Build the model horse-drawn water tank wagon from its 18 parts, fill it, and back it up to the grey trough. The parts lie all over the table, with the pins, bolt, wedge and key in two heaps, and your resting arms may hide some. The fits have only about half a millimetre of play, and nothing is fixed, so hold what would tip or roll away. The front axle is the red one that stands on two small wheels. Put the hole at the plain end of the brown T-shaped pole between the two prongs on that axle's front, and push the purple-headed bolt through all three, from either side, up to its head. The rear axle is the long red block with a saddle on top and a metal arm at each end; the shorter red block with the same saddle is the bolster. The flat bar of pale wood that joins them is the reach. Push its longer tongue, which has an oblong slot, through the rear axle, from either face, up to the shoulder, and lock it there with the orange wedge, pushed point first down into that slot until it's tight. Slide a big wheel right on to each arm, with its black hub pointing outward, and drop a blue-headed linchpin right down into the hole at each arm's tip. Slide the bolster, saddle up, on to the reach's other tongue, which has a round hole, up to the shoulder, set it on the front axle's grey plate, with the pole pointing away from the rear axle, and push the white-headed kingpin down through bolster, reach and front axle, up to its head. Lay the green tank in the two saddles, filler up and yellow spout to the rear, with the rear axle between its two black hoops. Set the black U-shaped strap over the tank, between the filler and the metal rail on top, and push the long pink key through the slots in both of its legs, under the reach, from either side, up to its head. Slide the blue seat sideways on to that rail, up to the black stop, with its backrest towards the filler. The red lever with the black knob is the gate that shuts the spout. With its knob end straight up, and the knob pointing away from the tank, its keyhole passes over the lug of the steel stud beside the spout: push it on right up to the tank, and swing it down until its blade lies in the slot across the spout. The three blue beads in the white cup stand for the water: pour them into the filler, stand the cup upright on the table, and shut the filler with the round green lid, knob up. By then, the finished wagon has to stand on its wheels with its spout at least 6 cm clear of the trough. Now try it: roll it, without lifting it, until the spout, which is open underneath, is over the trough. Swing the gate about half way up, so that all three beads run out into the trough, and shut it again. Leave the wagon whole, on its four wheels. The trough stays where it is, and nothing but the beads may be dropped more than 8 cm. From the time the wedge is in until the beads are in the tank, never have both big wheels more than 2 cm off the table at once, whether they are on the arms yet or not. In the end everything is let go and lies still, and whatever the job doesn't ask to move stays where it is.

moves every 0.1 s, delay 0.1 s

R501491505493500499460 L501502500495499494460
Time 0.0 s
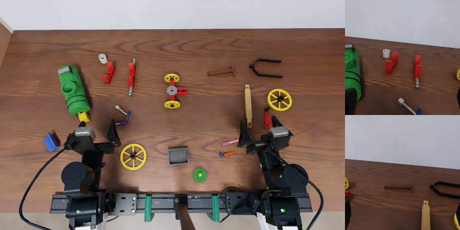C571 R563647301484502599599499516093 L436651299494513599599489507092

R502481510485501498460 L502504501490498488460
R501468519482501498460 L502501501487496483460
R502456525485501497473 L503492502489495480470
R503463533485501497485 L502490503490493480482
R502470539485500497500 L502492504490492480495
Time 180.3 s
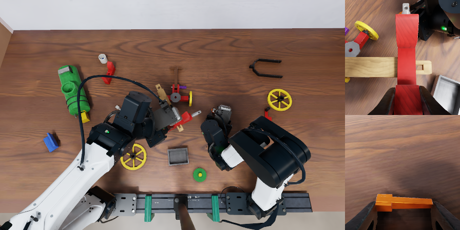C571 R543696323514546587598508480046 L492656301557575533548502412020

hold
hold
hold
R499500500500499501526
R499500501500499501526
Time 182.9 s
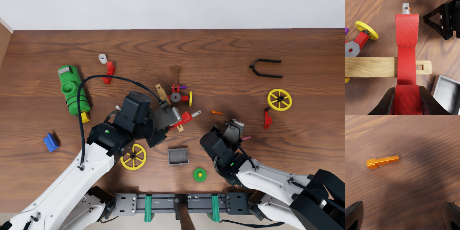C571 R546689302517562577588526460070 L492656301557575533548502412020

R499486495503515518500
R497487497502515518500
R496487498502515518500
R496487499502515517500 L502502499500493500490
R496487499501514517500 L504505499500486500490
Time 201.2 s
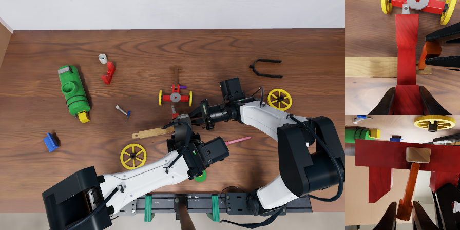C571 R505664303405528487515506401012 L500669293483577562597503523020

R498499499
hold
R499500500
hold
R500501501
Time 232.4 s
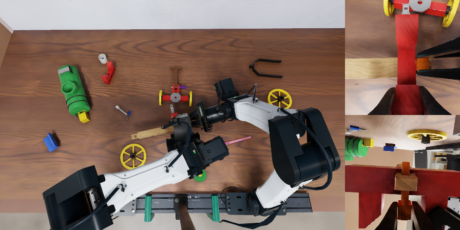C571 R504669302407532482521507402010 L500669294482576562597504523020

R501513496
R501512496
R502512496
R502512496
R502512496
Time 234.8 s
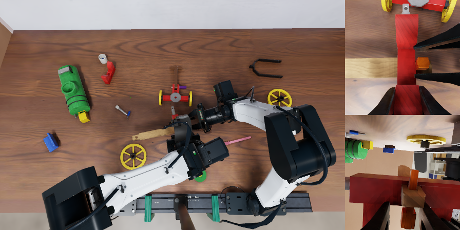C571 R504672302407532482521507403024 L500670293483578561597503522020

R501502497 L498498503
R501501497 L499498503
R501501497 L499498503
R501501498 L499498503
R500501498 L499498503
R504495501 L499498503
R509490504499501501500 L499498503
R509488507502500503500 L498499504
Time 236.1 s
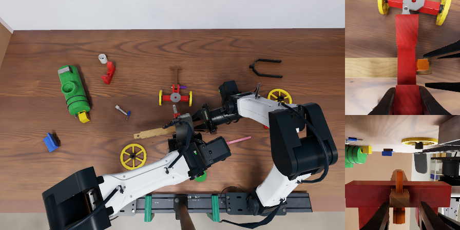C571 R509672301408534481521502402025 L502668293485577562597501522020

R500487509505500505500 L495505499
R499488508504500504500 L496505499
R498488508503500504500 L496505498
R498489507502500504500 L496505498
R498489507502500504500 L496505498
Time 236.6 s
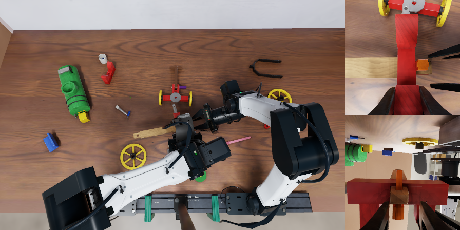C571 R509672301408534481521504402025 L501668294484576563597502522020

R499490506502500504500 L498505498
R499492505501500504500 L499504498
R499494503501500503500 L500503499
R499496501 L500503499
R499498500 L501502499
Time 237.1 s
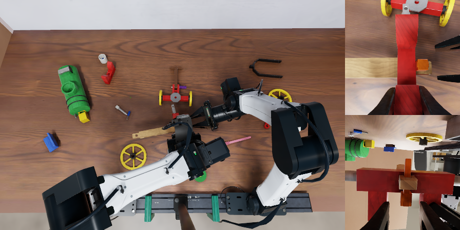C571 R509670303407532482521506403025 L501669293483576563597503522020

L501502499
hold
hold
hold
hold
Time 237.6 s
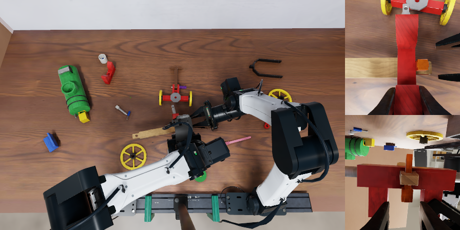C571 R509669303407531482521506402025 L501669293483576562597504522020

hold
hold
R500497500500500500476
R500494500500500500476
R499493500501500500493
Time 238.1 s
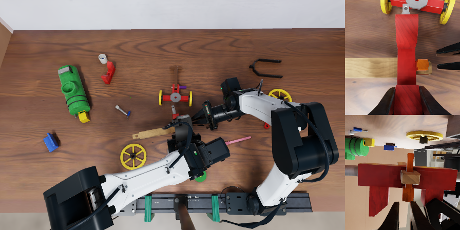C571 R509669303407531482521506402000 L501669293483577562597503522020

R498491500
R496491498
R494491498
R492491495
R490494491
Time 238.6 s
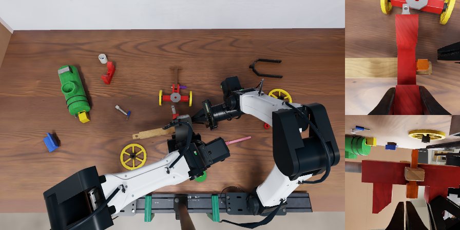C571 R508668304407531483520509402000 L501669293483577562597503522020

R492496488497499499500
R494497489496500499500
R496498491
R498498492
R499498492
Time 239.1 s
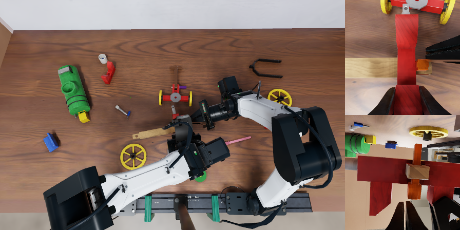C571 R506667303407531483520507402000 L501669293483577562597503522020

R499498492
R499498492
R499498495
R500500498
R500502499
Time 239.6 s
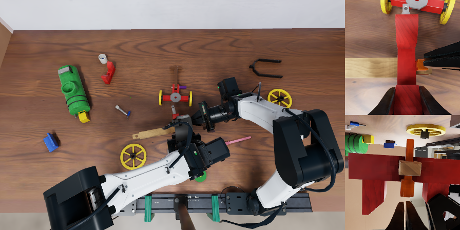C571 R506667302407531482521506402000 L501669293483577562597503522020

R500504499
R500505500
R500506500
R500507500
R500508500
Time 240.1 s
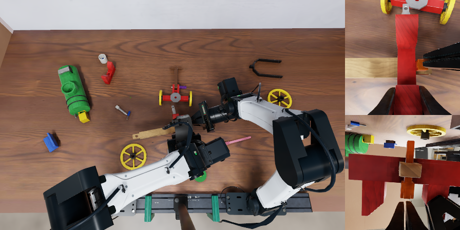C571 R506667302407531483521507402000 L501669293483577562597503522020

R500509500
R500510499
R500510499
R500510499497500498500
R500509499497500498500
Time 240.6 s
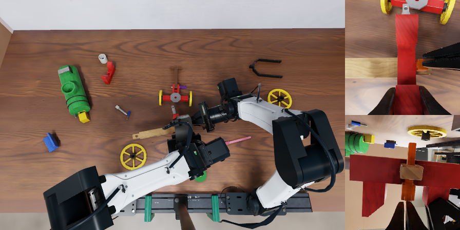C571 R506667302406531483521509403000 L501669293483577562597503522020

R500509499497500499500
R501509500
R501509500
R501507500
R501505500 L500497501
R501504501 L500497501
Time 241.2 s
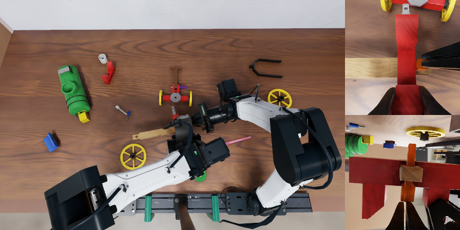C571 R505669301406530482521506402000 L501670293483577561597504522020

R501504501 L500496502
R501504501 L499497502
R501503501 L500497502
R501503501 L500497502
R501503501 L500497502
R501503501 L500497502
R501502501 L500497502
L500497502
L500497501
L500497501
L500497501
L500497501
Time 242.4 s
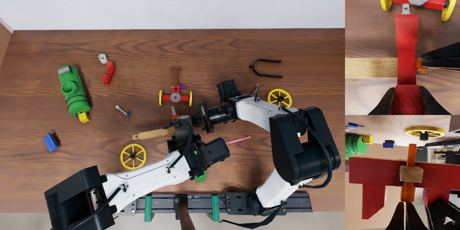C571 R505669301406530482521506402000 L501670293483578561597504522020

R501496501 L500497501
R501490501 L499497501
R505484502 L500497502
R508477503 L500498501
R516474513506502500500
R520469524510503501500 L502501498
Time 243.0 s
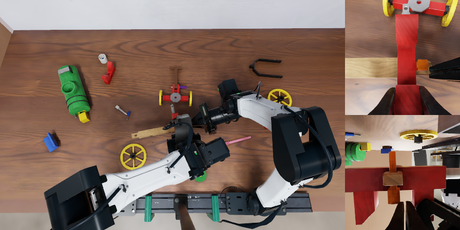C571 R509669300409536480521497402000 L500668294481574564597504523020

R522472535513504501500 L502505496496501498490
R523479540513505500500 L502507495496501498490
R521487538511505499500 L502507495496501499490
R524492535508506498500 L500506495496501499490
R525492534507506497500 L500505496
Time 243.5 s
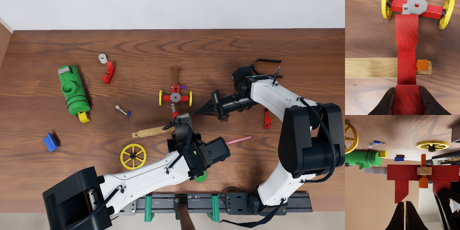C571 R518666313411545489515504401000 L501668294483575564597503523020

R527492536506507497500 L499504498
R517490526506504499500 L498503499
R519490524505504499500 L498503499
R523490524504505499500 L497502500
R530492531505507498500 L497502500
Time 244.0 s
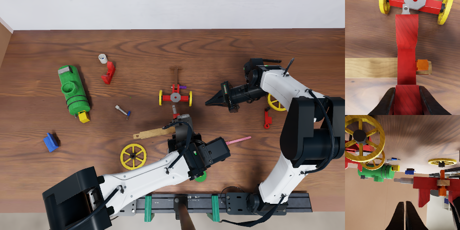C571 R529669324416555496508506401000 L501669293484577562597502522020

R521490523505505500500 L497502500
R521490521505504499500 L497500501500505502490
R525490521504504498500 L497497502500510502490
R533491527505506497500 L496495502499514502490
R524491521505505499500 L496496502498511503490
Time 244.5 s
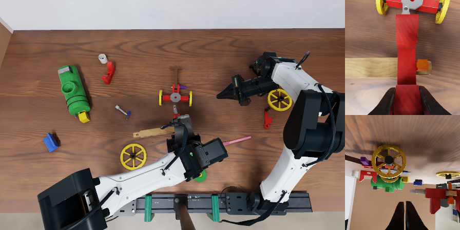C571 R542672332422562502502507400000 L501668294490577564599501515020

R524491518505504499500 L496497502498512504490
R527491517504504498500 L497499502499514503490
R534492521504505497500 L496498502499516503490
R525491517504505499500 L497498501498512503490
R526492515504504499500 L498499501498513504490
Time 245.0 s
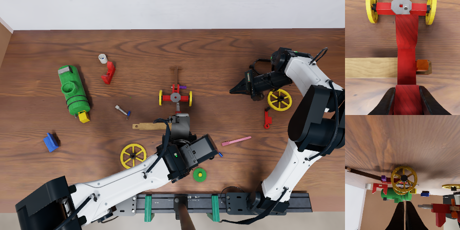C571 R553674337427568506498507400000 L499667295498576564600501502020

R529491514503504498500 L499500502498515503490
R536492517504505497500 L498499502499517502490
R527491514505504498500 L499499500499513502490
R527492511504504498500 L500500499498514503490
R530492510503504498500 L500501500498515502490
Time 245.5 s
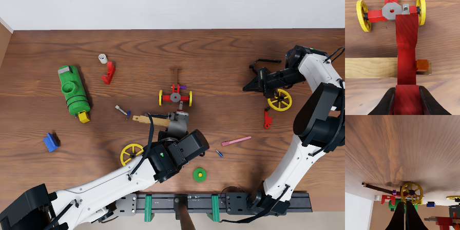C571 R567677341434575509494507400000 L498665296508577564599503484020

R537494511503505497500 L499500502498517502490
R528492510503504498500 L501500500498514502490
R528492507503504498500 L502501499498515502490
R531492506503504497500 L502501499499516501490
R537494506503504496500 L501500500499518500490
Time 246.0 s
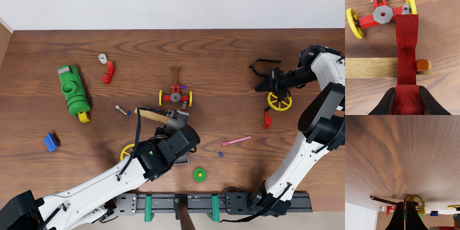C571 R579679342440580510490505401000 L497665298516577562595504470020

R528493506503504498500 L502500499498514501490
R529493504502504498500 L503501499498515501490
R531493502502504498500 L504501499498516500490
R537494502502504496500 L503500499498518500490
R528493502503504498500 L504500498498515500490
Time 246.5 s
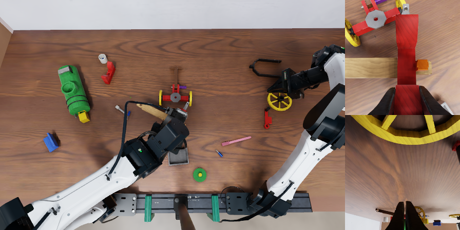C571 R593681341447584510486503401000 L495664299525577558589504455020

R529493499502503498500 L505500498499517499490
R530493498502503498500 L505501498499519499490
R531494499502503497500 L504500498499519499490
R530494498502504497500 L505500498498523499490
R524493498502503498500 L505500498498526498490
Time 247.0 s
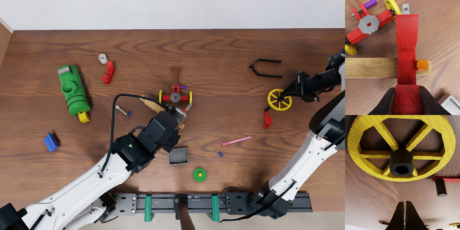C571 R608683337454588508482500402000 L494664301535578552579505439020

R513491502504502500500 L505500498498529498490
R505490505505502501500 L507500496499532498490
R500490506505502502500 L508501495498533498490
R499489507505502502500 L509501495498533498490
R498489507505502502500 L511498498499533496490
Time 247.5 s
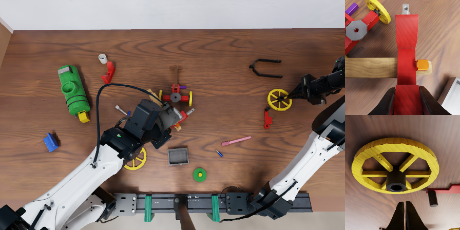C571 R612684336456590507482499402000 L490667302546581537558504419020

R498489507505502503500 L513493502501534494490
R498489507505502503500 L512493502501534494490
R499489507505502502500 L511494502501533493490
R500490506504501501500 L512496502501531492490
R500491505503501500500 L512497503501529492490
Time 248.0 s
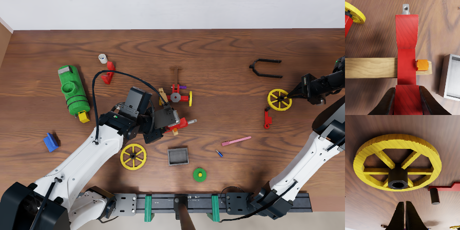C571 R612683337454588509481500402000 L490669304555582517527501404020

R500493504 L512501502501523492490
R500495501 L512502503502516491490
R501495501 L511501502501511492490
R501496500 L511500502500508492490
R501496501 L509502501498505493490
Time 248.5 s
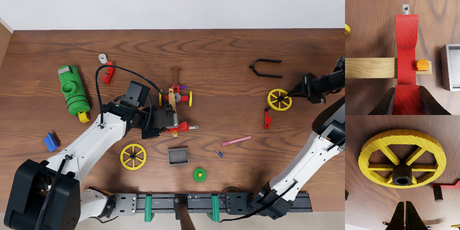C571 R611682338453588510481501402000 L491672304558581508510503401020

R501496501 L509504501498504493490
R501496500 L508506499497503494490
R500498500 L507506497495502494490
L506507495494502495490
L506506495494502495490
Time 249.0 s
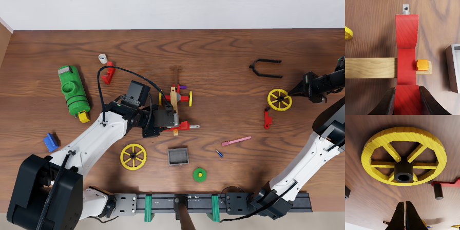C571 R612681338454588511481503402000 L492673306559580509508506400020

R500502499 L506504495495502494490
R500502499 L506503495495502494490
L506503495495502494490
L507502495495502495490
L507502495495502495490
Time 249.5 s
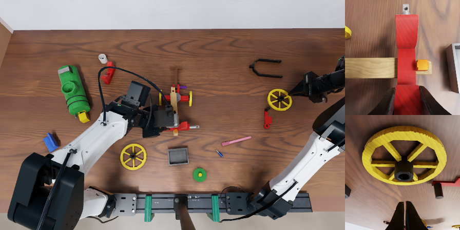C571 R612681338454588512481503402000 L492674306559580508507505400020

L506501496496502495490
L505499497497501496490
L503498498498501497490
L502499499
hold
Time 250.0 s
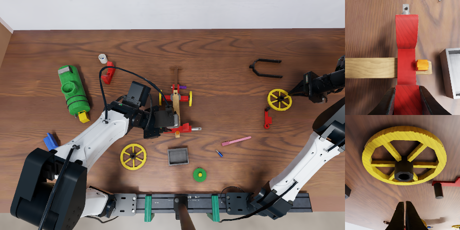C571 R612681338454588512481503402000 L493675304563578504506501400020

hold
hold
hold
R497509501500500500534
R494517502499500501534
R492516499498500502520
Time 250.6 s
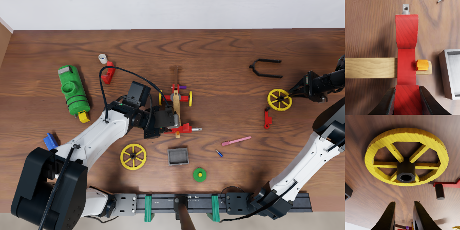C571 R612681339455589513480504402024 L493675304563577504506500400020

R490515495497500503500
R490515495497499503500
R490512495497499503500
R490509496497499502500
R490508496497499503500
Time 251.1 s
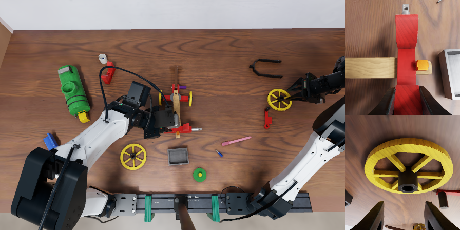C571 R612684339456589513480504402034 L493675304563577504506500400020

R491508496497499503500
R491507497497499502500
R492507497498499502500
R492507496498499502500
R495505497
R498504500
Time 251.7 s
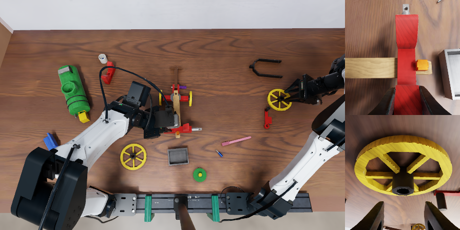C571 R610686338454588510481501402034 L493675304563577504506500400020

R498504501
R497507501
R496509500
R497507500
R497507500
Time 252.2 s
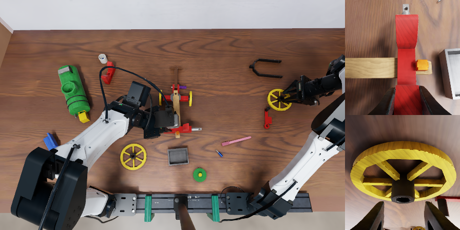C571 R609689338454588511481502402034 L493675304563578504506500400020

R498507501
R497507500
R497507500
R497508500
R497507500
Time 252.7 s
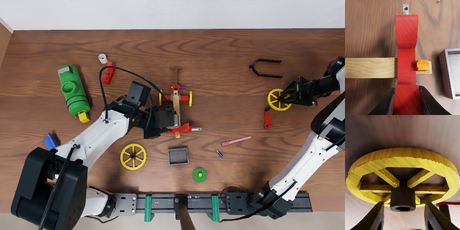C571 R609691338455588511481503402034 L493675304563578504506500400020

R497507500
R497505499
R498504500
R498504499
R498504500
R498504500
R499503500
R499503500
R499503500
R499503499
R499503499
R499502499
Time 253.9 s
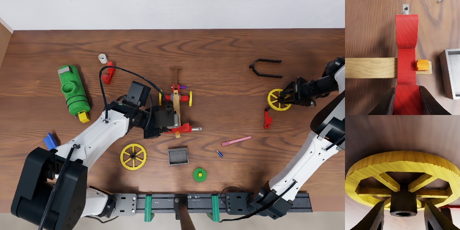C571 R609692338454588511481502402034 L493675304563578504506501400020

hold
hold
hold
hold
R501500500500500500474
R501500500500500500474
